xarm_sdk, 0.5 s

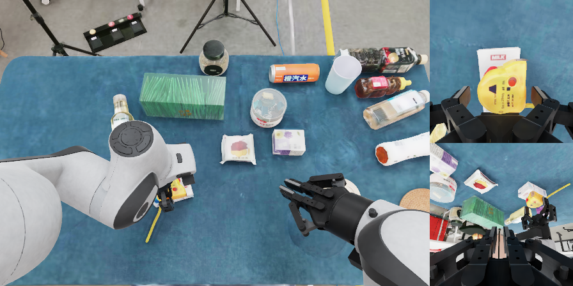R 385 -140 270, 42 65 -64, -84 54 0, 11. L 395 138 71, 0 -1 -100, -92 -38 0, 85. Camera 235 -21 839, 36 7 -93, 15 -99 -1
right.set_servo_cartesian([384.7, -140.2, 269.6, -179.7, 50.3, -122.4])
right.set_gripper_position(110)
left.set_servo_cartesian([395.4, 138.2, 70.6, 179.8, -0.6, -67.4])
left.set_gripper_position(846)

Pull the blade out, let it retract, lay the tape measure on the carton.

right.set_gripper_position(111)
left.set_servo_cartesian([393.4, 137.8, 125.6, 179.5, -0.4, -67.5])
